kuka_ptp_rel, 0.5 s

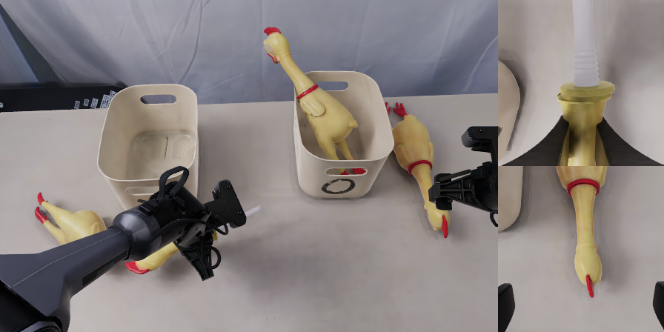R joints -12 87 -55 8 38 -15, 347 -352 158, 49 -3 -87, -5 -100 0, 99. L joints -37 109 -65 16 40 22, 343 107 60, 33 2 -94, -88 -35 -32, 17. Camera -14 28 727, 61 -3 -79, -5 -100 0

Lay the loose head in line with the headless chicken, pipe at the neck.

R: GRIP(99.6)
L: PTP_REL {A1 0.26, A2 -0.51, A3 0.15, A4 -0.19, A5 0.27, A6 0.42}
L: GRIP(0.0)
